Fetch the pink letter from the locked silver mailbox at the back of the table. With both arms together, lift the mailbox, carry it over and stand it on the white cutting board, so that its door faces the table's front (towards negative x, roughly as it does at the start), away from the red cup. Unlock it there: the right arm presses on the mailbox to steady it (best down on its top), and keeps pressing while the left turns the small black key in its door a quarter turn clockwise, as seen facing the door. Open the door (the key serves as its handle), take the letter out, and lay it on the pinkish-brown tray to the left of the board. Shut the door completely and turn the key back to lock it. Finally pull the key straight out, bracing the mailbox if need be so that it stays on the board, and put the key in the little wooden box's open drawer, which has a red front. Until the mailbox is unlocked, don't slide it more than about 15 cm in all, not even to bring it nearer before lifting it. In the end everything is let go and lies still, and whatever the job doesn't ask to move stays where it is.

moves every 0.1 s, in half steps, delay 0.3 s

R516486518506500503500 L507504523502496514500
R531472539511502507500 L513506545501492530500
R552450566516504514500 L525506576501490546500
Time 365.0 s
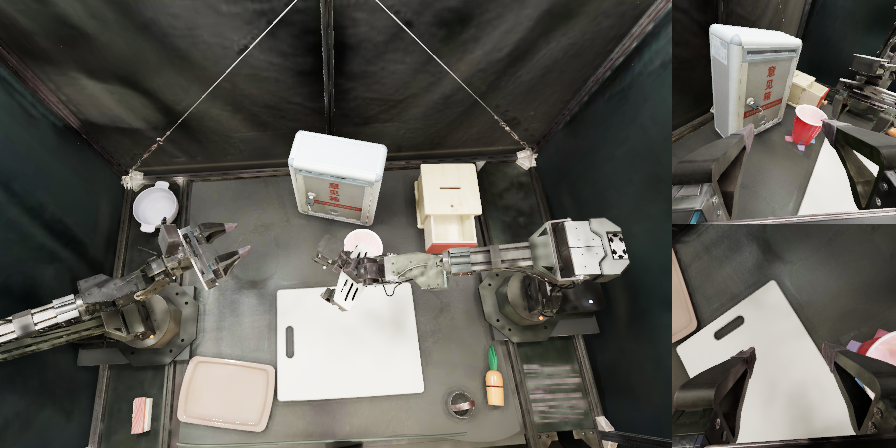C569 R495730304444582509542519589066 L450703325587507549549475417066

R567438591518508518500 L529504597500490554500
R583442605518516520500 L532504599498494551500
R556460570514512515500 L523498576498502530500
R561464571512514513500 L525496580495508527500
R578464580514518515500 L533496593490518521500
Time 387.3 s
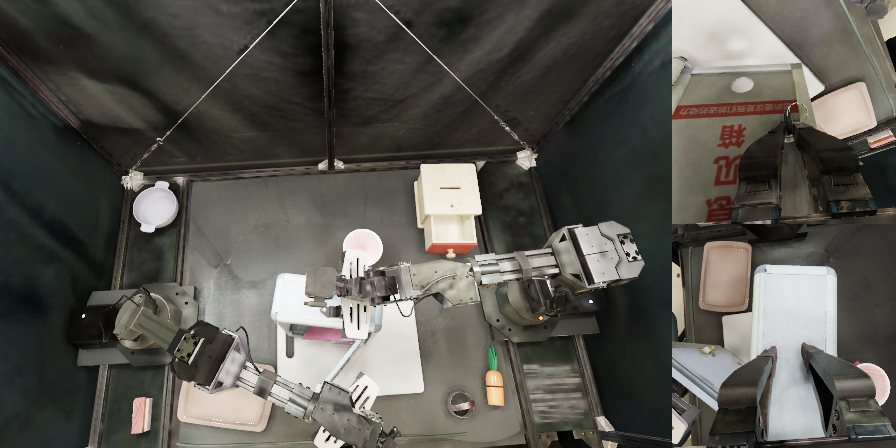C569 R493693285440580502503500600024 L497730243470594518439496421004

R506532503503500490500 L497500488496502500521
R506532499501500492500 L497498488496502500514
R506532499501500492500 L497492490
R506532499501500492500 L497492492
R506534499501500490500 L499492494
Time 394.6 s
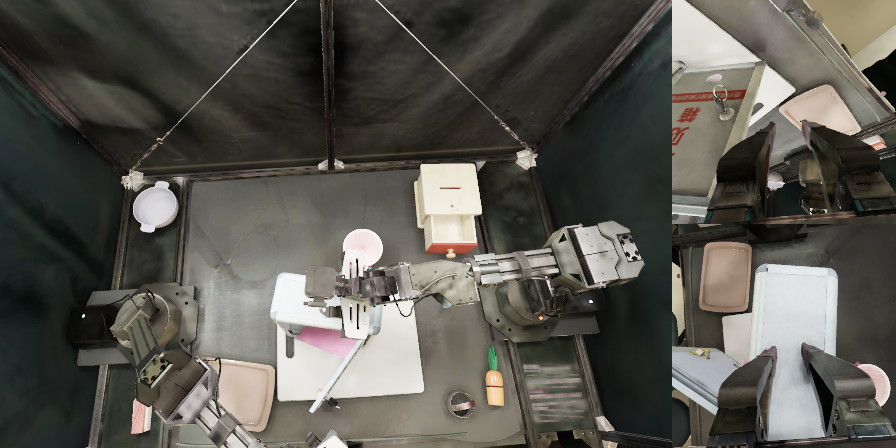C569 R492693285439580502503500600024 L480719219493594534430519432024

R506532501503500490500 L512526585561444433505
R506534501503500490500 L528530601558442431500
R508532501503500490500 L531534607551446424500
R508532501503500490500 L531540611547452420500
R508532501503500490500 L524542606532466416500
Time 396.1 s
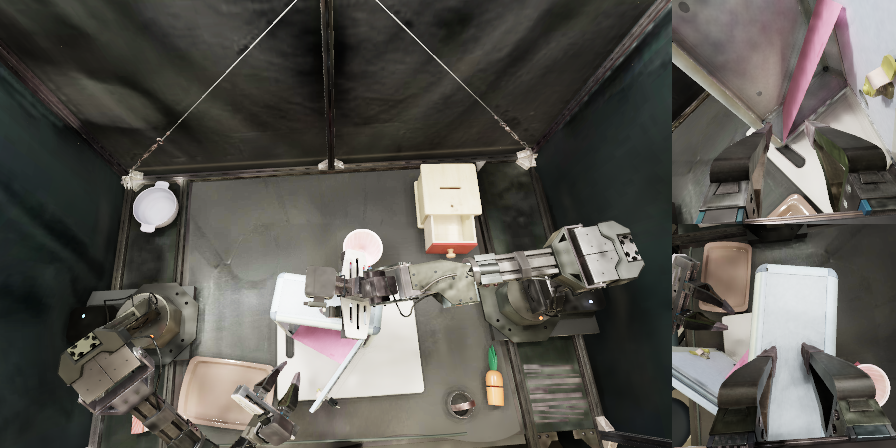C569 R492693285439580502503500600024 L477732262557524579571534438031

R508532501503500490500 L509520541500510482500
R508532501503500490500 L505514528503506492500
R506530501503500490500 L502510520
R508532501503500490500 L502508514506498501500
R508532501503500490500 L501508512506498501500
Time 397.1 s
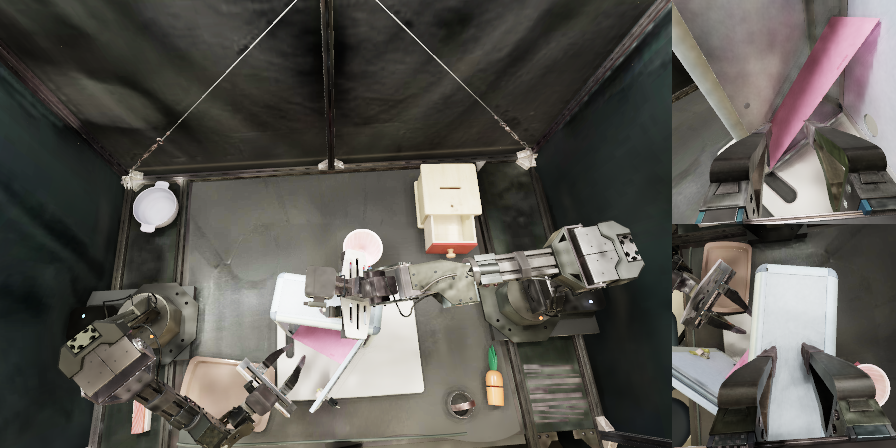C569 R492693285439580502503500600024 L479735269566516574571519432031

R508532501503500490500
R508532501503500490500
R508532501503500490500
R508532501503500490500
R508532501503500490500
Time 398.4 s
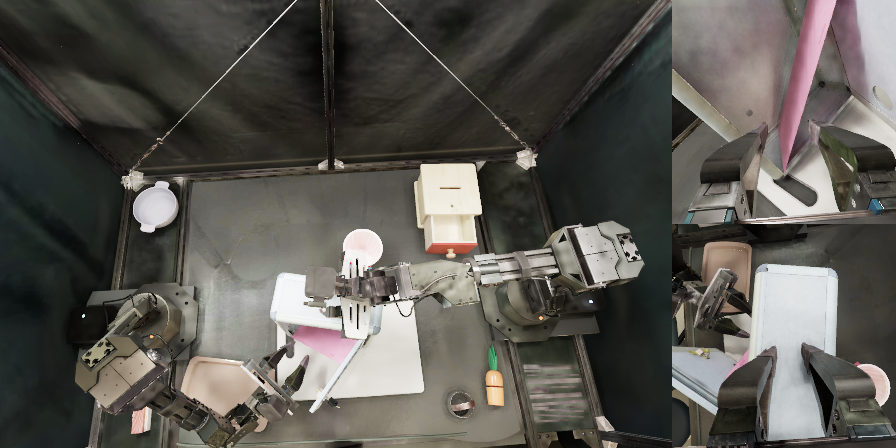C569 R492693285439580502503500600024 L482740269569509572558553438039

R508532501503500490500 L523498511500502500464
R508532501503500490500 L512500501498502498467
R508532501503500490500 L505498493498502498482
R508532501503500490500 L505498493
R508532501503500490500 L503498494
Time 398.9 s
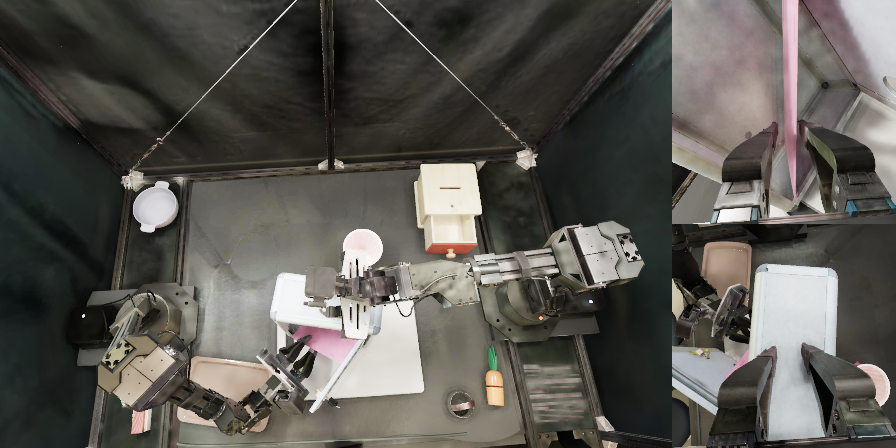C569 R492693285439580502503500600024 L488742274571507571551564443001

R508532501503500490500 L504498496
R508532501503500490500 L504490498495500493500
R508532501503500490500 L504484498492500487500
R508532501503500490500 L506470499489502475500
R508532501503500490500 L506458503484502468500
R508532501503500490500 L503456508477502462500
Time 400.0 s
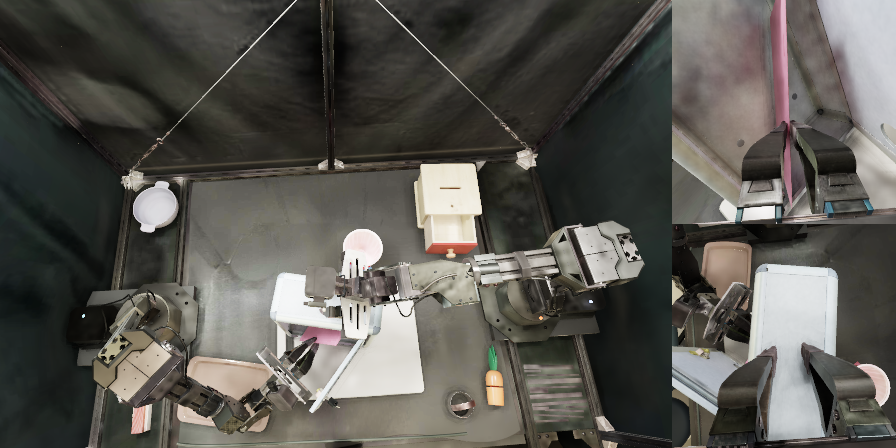C569 R492693285439580502503500600024 L489735274573499569565533432000

R508532501503500490500 L461480456483520474500
R508532501503500490500 L457484439492526485500
R508532501503500490500 L459488440497524492500
R508532501503500490500 L462492448500522496500
R508532501503500490500 L469492461502516498500
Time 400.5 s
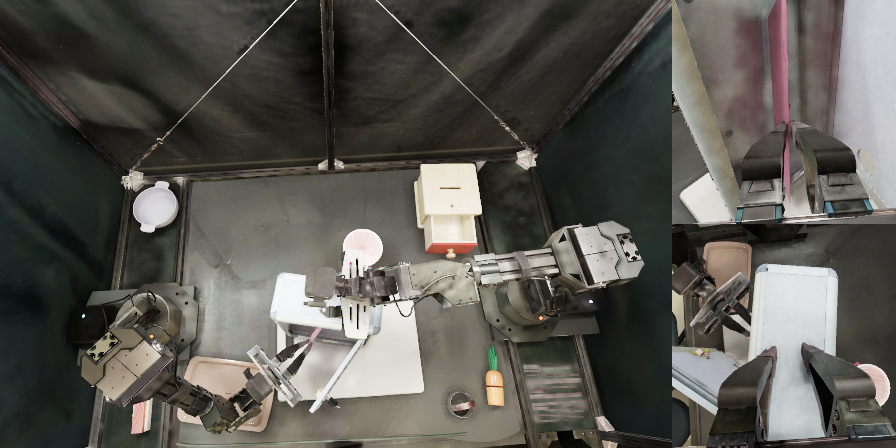C569 R492693285439580502503500600024 L483732268579493561561502421000

R508532501503500490500 L475496473502512498500
R508532501503500490500 L484496486500506498500
R508532501503500490500 L489496493
R508532501503500490500 L492496499
R508532501503500490500 L492496499
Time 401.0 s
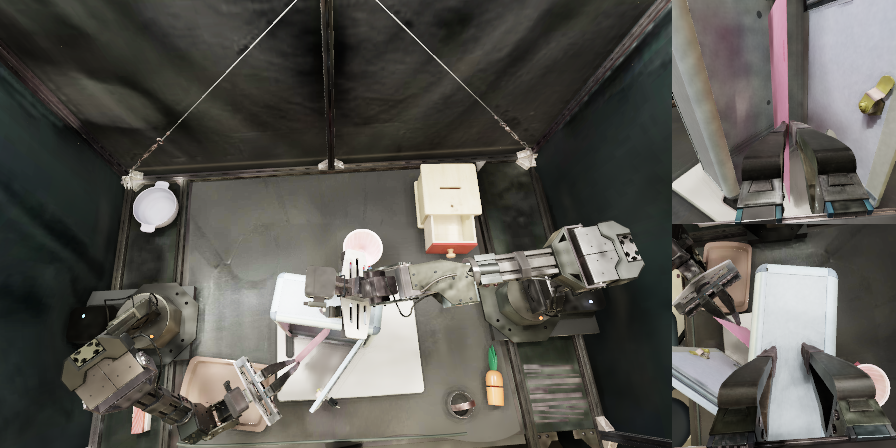C569 R492693285439580502503500600024 L479732262584492553553501415001

R508532501503500490500 L494496499
R508532501503500490500 L494496499
R508532501503500490500 L494496499
R508532501503500490500 L496498500
R508532501503500490500
R508532501503500490500
R508532501503500490500
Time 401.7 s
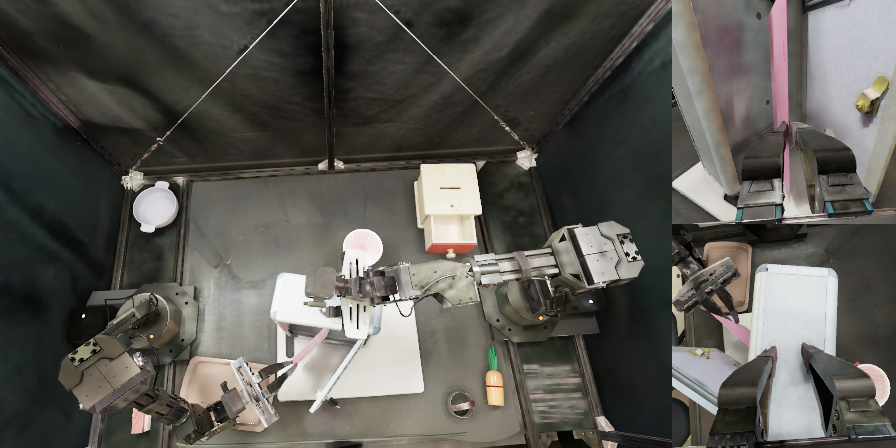C569 R492693285439580502503500600024 L478731261585492553553501415000

R508532501503500490500
R508532501503500490500
R508532501503500490500 L481490492504500500500
R508532501503500490500 L460480485508498499500
R508532501503500490500 L435466475514494496500
R508532501503500490500 L416458474516490496500
R508532501503500490500 L397452482516482500500
R508532501503500490500 L386448493515474504500
R508532501503500490500 L379452516503456524500
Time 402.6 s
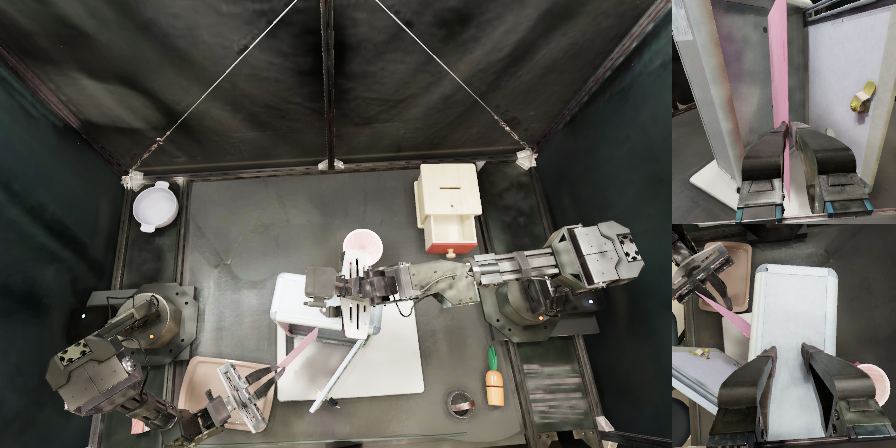C569 R492693285439580502503500600024 L465725257582486556557506418000

R508532501503500490500 L375458537493438541500
R508532501503500490500 L398476542476434557500
R508532501503500490500 L418490540465434564500
R508532501503500490500 L437502533450440572500
R508532501503500490500 L447506530442440575500
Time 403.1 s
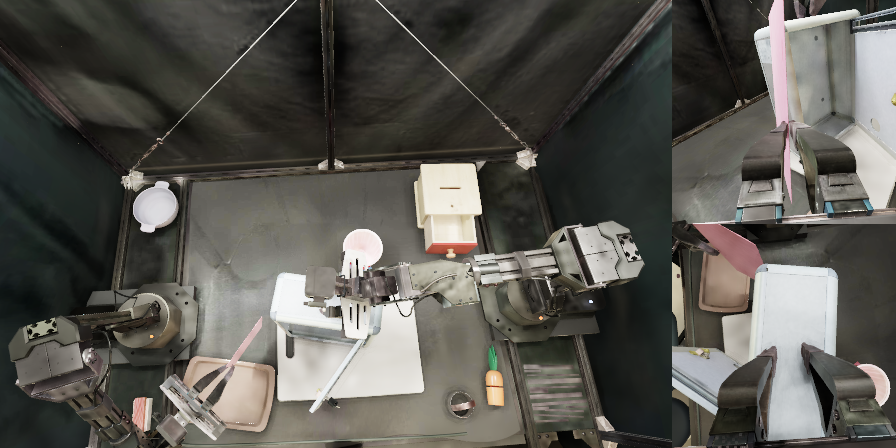C569 R492693285439580502503500600024 L440716263558507581578525443000

R508532501503500490500 L456506517428446577500
R508532501503500490500 L462502506418452576500
R508532501503500490500 L471498495409460569500
R508532501503500490500 L476494487407466563500
R508532501503500490500 L486492480400472556500
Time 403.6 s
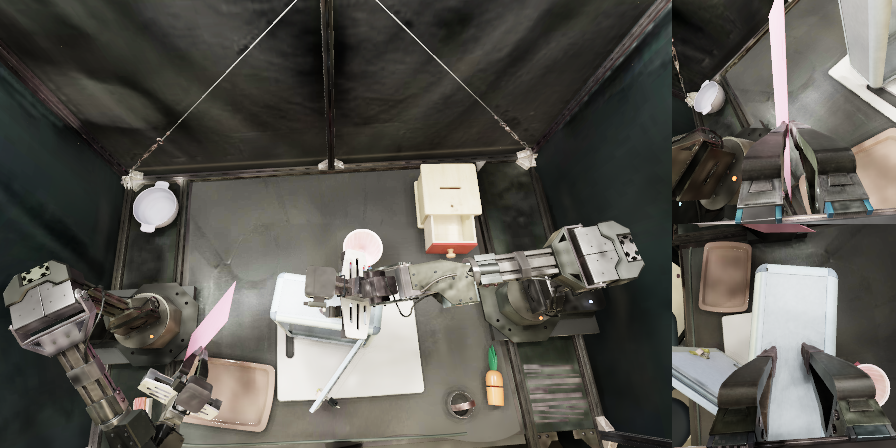C569 R492693285439580502503500600024 L428717268506560580575550457000

R508532501503500490500 L491490475395476548500
R508532501503500490500 L499492472394478539500
R508532501503500490500 L504496469393478531500
R508532501503500490500 L510506469392480521500
R508532501503500490500 L512514468389480515500
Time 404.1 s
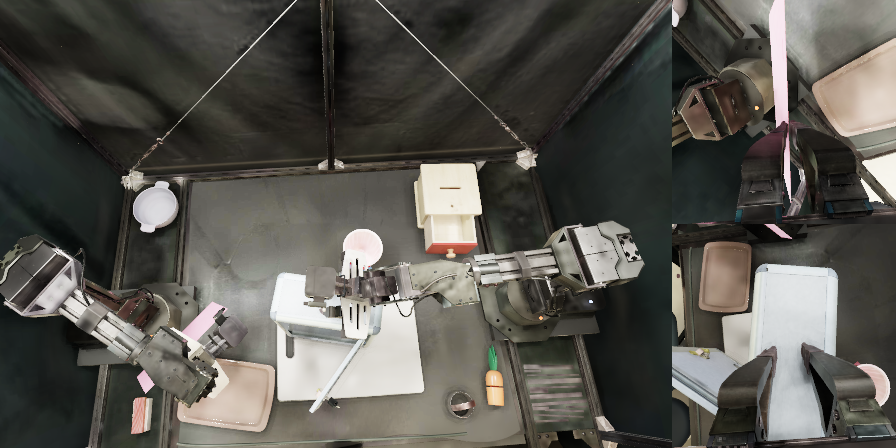C569 R492693285439580502503500600024 L422716266458590515562540433000

R508532501503500490500 L518522466392482503500
R508532501503500490500 L522526467397480494500
R508532501503500490500 L528532466407478479500
R508532501503500490500 L531538468416476468500
R508532501503500490500 L533546472432478454500
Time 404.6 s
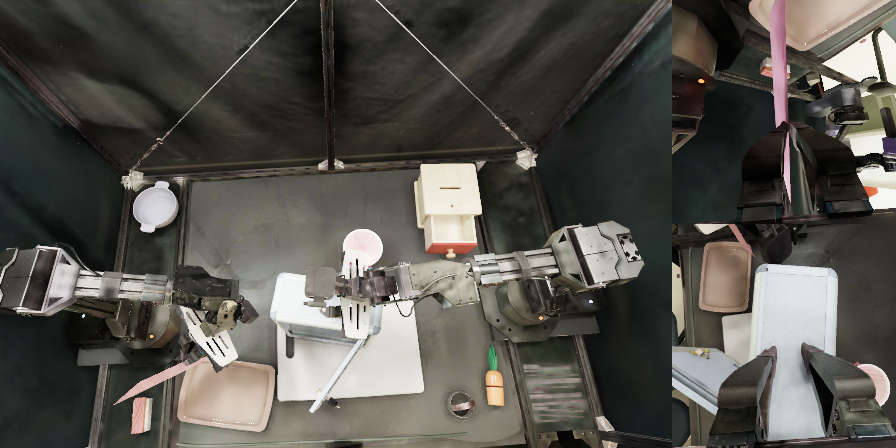C569 R492693285439580502503500600024 L422720258454563437566477429000

R508532501503500490500 L533552474445480444500
R508532501503500490500 L530556480463484442500
R508532501503500490500 L528558485475486441500
R508532501503500490500 L525558489487490443500
R508532501503500490500 L521556493495494444500
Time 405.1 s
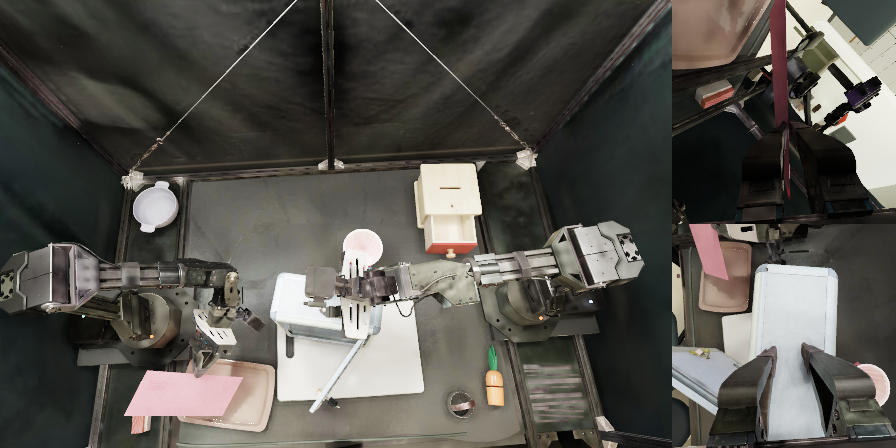C569 R492693285439580502503500600024 L427729252479541411552428454000

R508532501503500490500 L518554498502498449500
R508532501503500490500 L516552500505498453500
R508532501503500490500 L512546503507500459500
R508532501503500490500 L511542505508500465500
R508532501503500490500 L511536507509500471500
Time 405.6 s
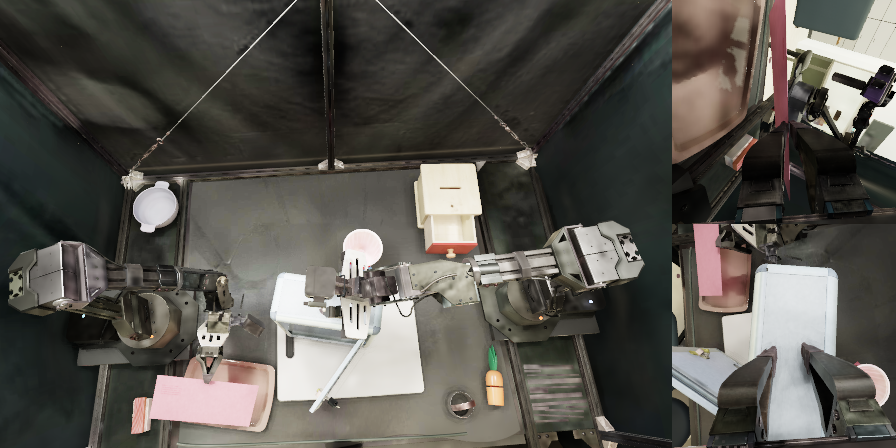C569 R492693285439580502503500600024 L429740250496543410515411457000

R508532501503500490500 L509532505507500477500
R508532501503500490500 L509522505505500487500
R508532501503500490500 L506514503
R508532501503500490500 L506508503
R508532501503500490500 L504508504
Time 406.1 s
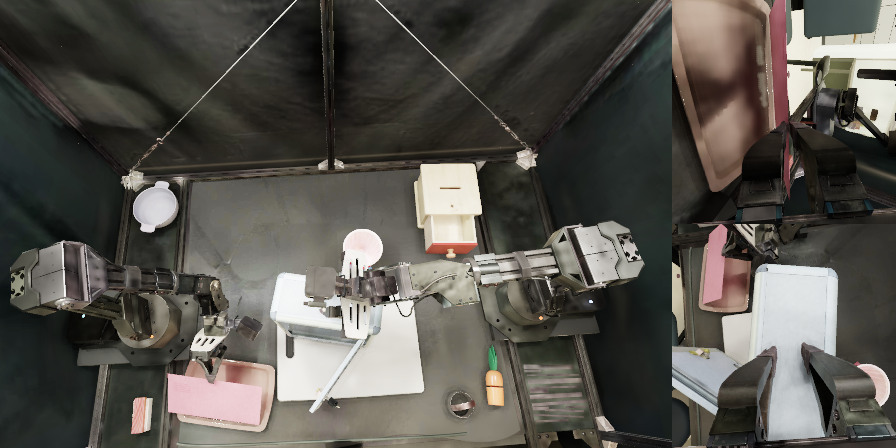C569 R492693285439580502503500600024 L430747250504548412493413452000

R508532501503500490500 L504506504
R508532501503500490500 L504506504
R508532501503500490500 L504506504
R508532501503500490500 L504504504
R508532501503500490500 L504502502
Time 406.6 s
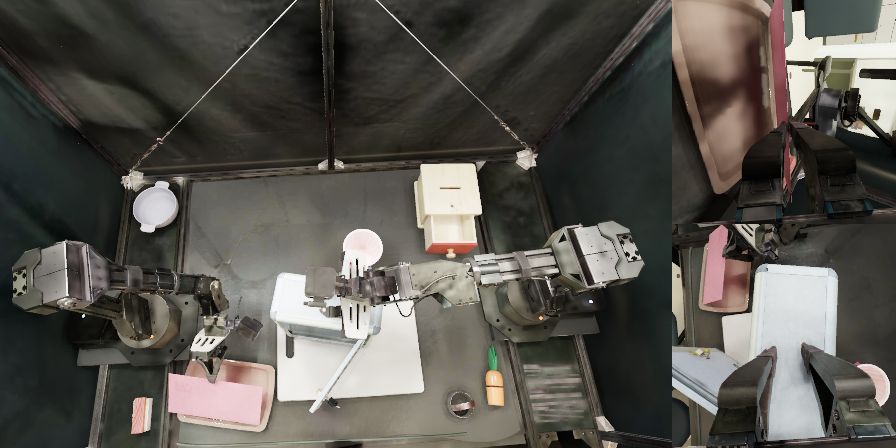C569 R492693285439580502503500600024 L430747250504548412493412452000

R508532501501500490500 L504500502
R508532501503500490500
R508532503503500490500
R508532501503500490500
R508532501503500490500 L519512504
R508532501503500490500 L531524506
R508532501503500490500 L529524507
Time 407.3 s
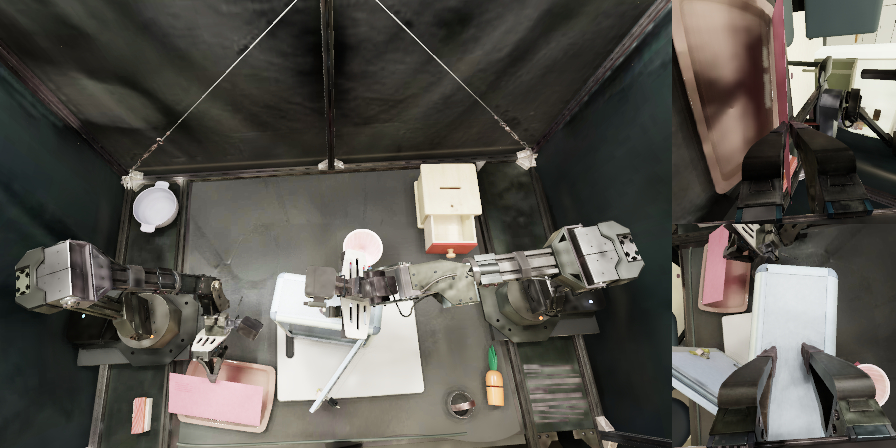C569 R492693285439580502503500600024 L430748250504548412493413452000

R508532501503500490500 L514518502
R508532501503500490500 L506510501500500498540
R508532501503500490500 L504504500500500498540
R508532501503500490500 L502500500500500500540
R508532501503500490500 L500498500500500500534
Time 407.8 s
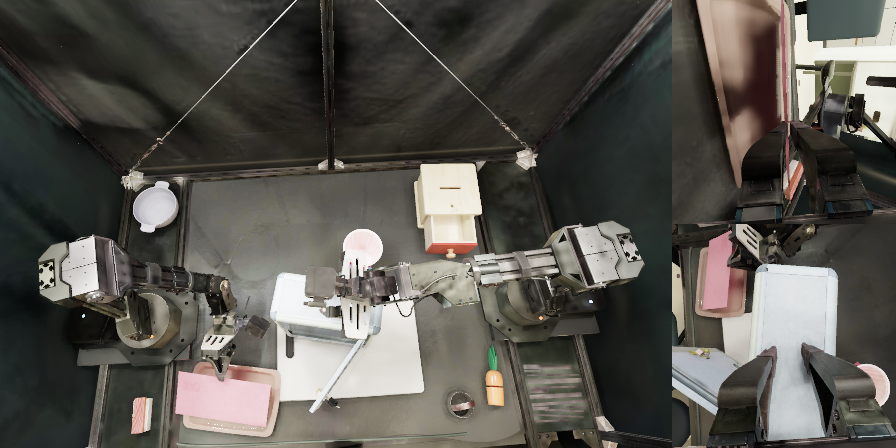C569 R492693285439580502503500600024 L434752251505548412494413452022

R508532501503500490500 L500498498500500500521
R508532501503500490500 L500496498500502500508
R508532501503500490500
R508532501503500490500
R508532501503500490500
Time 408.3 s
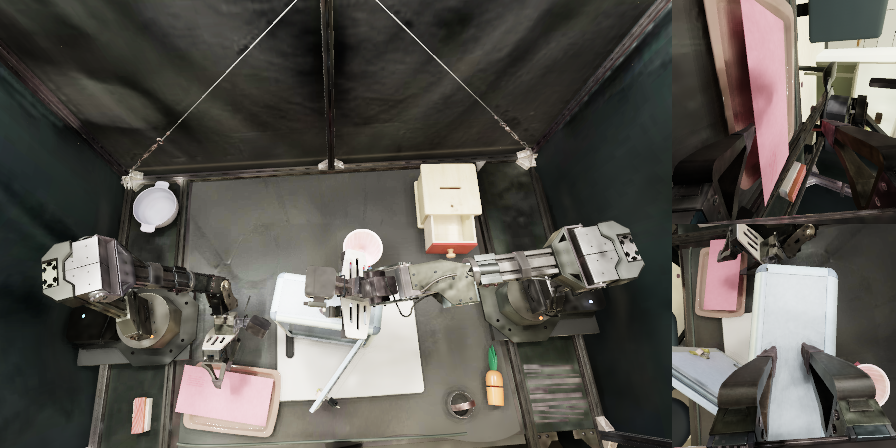C569 R492693285439580502503500600024 L435753251505548413494413451066

R508532501503500490500 L497498512
R508532501503500490500 L499498528
R508532501503500490500 L499500544
R508532501503500490500 L500500554
R508532501503500490500 L498502536
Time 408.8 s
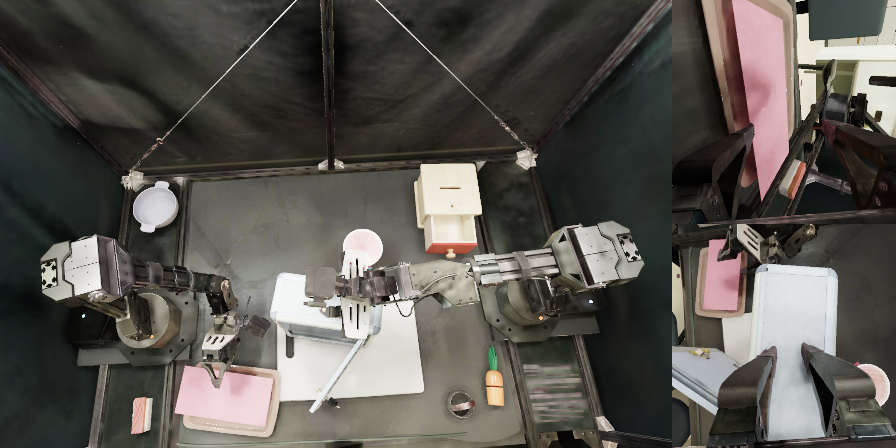C569 R492693285439580502503500600024 L434752253504548413493413452066

R508532501503500490500 L500502518
R508532501503500490500 L498502504
R508532501503500490500
R508532501503500490500
R508532501503500490500
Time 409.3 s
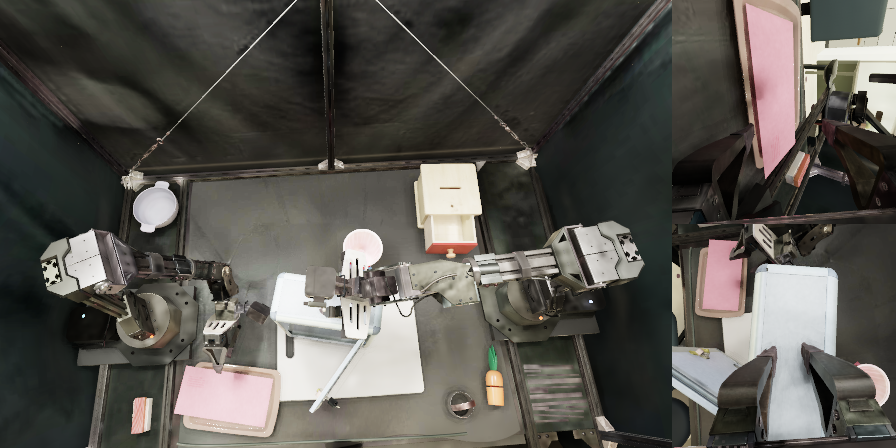C569 R492693285439580502503500600024 L434752259505549413493413451066

R508532501503500490500
R508532501503500490500
R508532501503500490500
R508532501503500490500
R508532501503500490500
R508532501503500490500
R508532501503500490500
R508532501503500490500 L493492493513506488496
R508532501503500490500 L488484485525512477500
R508532501503500490500 L486474467540528465489
R508532501503500490500 L485468453548540462491
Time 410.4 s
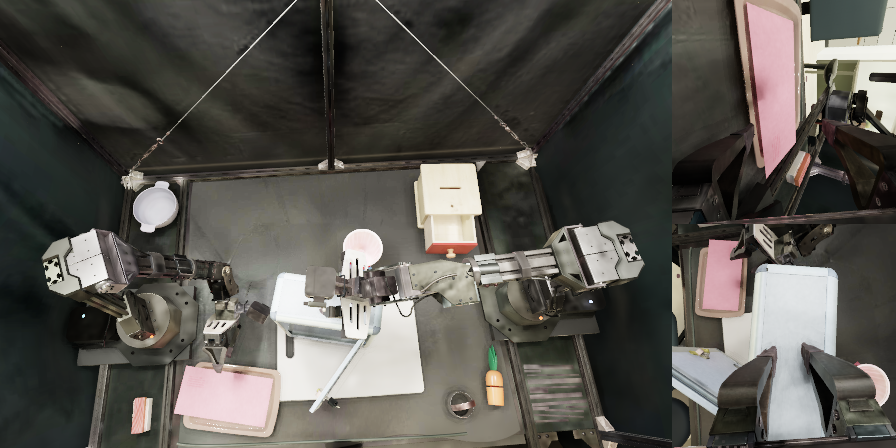C569 R492693285439580502503500600024 L435752260506550414491414450064

R508532501503500490500 L518478429552558478485
R508532501503500490500 L554488413556570495489
R508532501503500490500 L584504396564568497485
R508532501503500490500 L598518390569558490490
R508532501503500490500 L604520393565540474494
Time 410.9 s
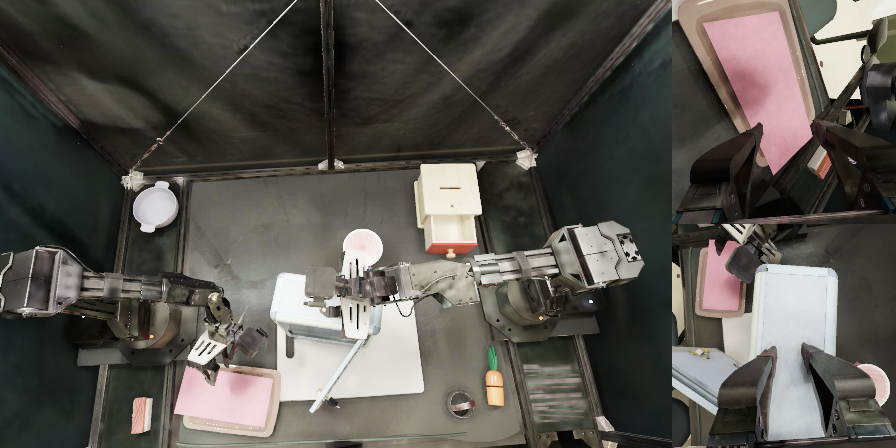C569 R492693285439580502503500600024 L439747247487580441454442432042

R508532501503500490500 L601516398558528465500
R508532501503500490500 L586520409546516466500
R508532501503500490500 L571528419539506471500
R508532501503500490500 L553526437528502479500
R508532501503500490500 L538522447518500482500
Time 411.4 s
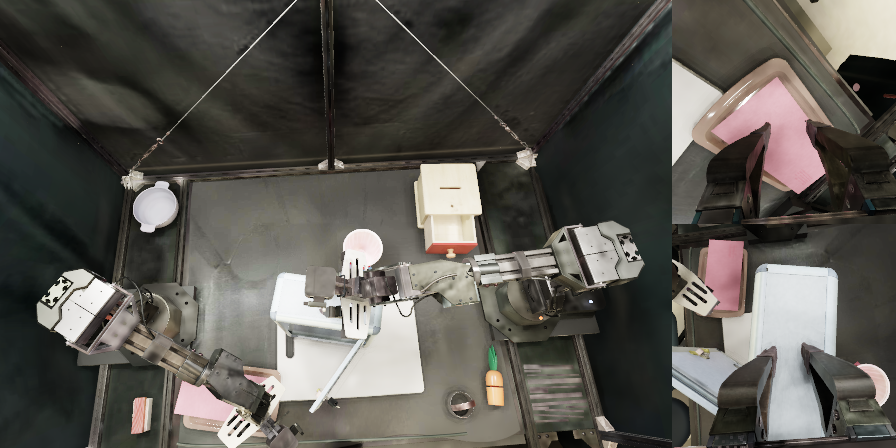C569 R492693285439580502503500600024 L456752228488598484433480429034

R508532501503500490500 L524508465509500487500
R508532501503500490500 L514496478503500492500
R508532501503500490500 L508490485499500494500
R508532501503500490500 L507488487
R508532501503500490500 L505488487497500494500
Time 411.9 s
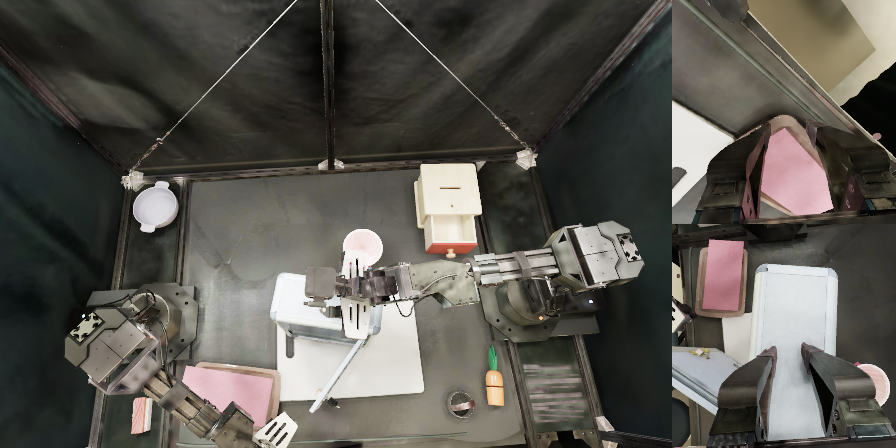C569 R492693285439580502503500600024 L463758220497600499432497427034

R508532501503500490500 L504488485495500495500
R508532501503500490500 L503490488
R508532501503500490500 L503490492
R508532501503500490500 L504490496
R508532501503500490500 L504490498
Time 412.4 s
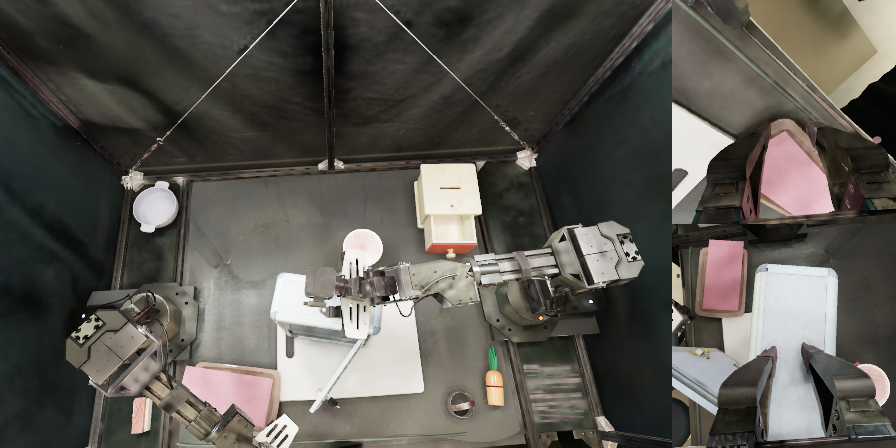C569 R492693285439580502503500600024 L463758220498600499432498427034

R508532501501500490500 L502492498
R508532501503500490500 L502496498
R508532503503500490500
R508532501503500490500
R508532501503500490500
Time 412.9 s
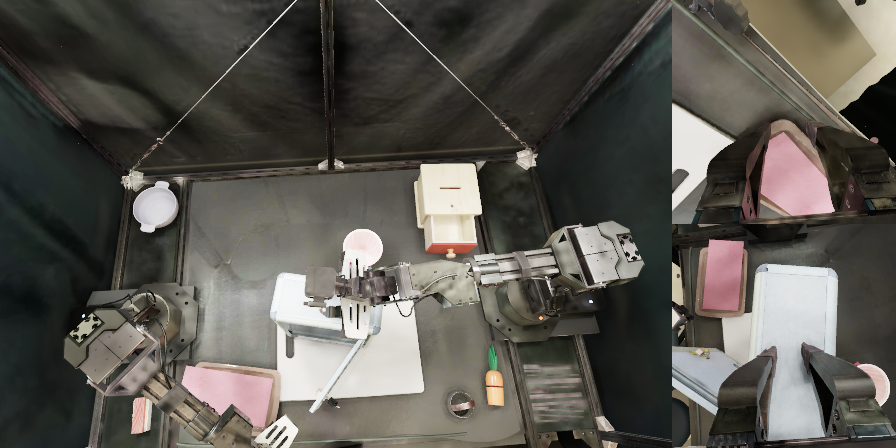C569 R492693285439580502503500600024 L464757219499600498432498427034

R508532501503500490500 L504510502500500500484
R508532501503500490500 L508520503500500500484
R508532501503500490500 L511528507502500502483
R508532501503500490500 L511536509502500502490
R508532501503500490500 L507540509502500502495
R508532501503500490500 L505540509
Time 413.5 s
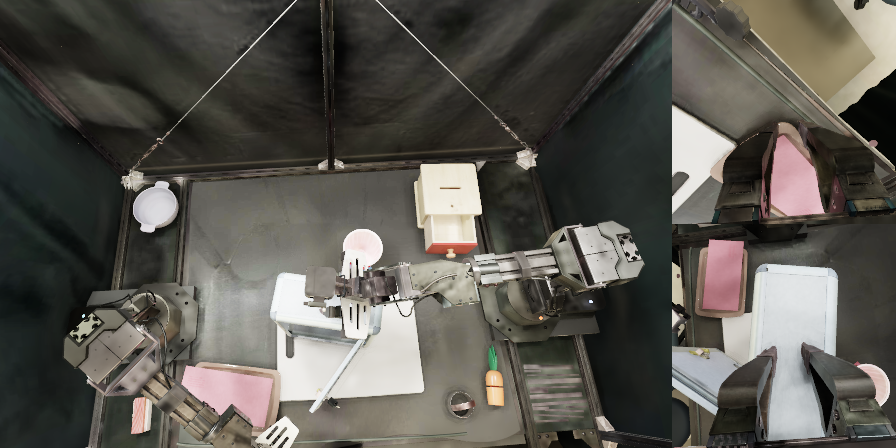C569 R493693285439580502503500600024 L465758218500600497432498427010

R508532501503500490500 L496534517
R508532501503500490500 L488528520505500505500
R508532501503500490500 L483524524505500505500
R508532501501500490500 L481520524505500505500
R508532501503500490500 L483516524
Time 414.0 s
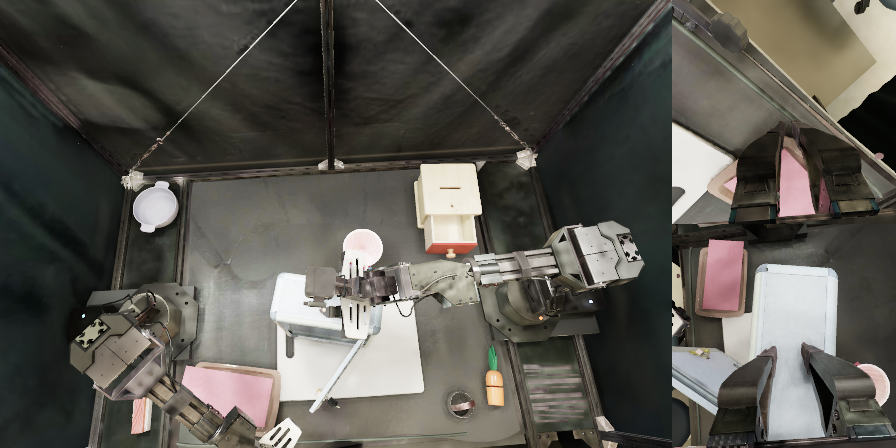C569 R493693285439580502503500600024 L465762217501600496431498427006

R508532503503500490500 L484508522
R508532501503500490500 L483506524
R508532501503500490500 L484506522
R508532501503500490500 L488508520
R508532501503500490500 L492508517
